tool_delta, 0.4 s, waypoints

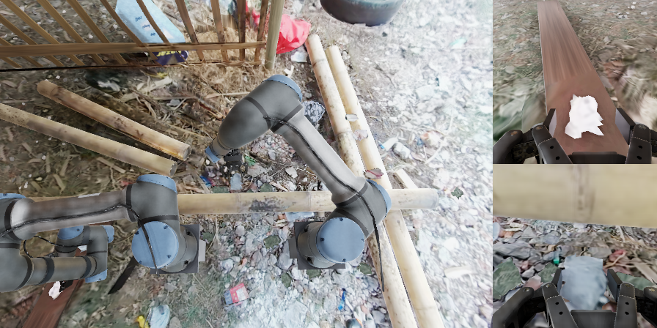R -49 1195 368, 9 59 -80, -99 1 -11, 61. L -807 1156 -101, -43 57 -70, -85 1 53, 75. Camera 1272, 0 93 36, 100 0 0

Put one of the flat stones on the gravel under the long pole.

R497499523498500501460 L500500500500500500499
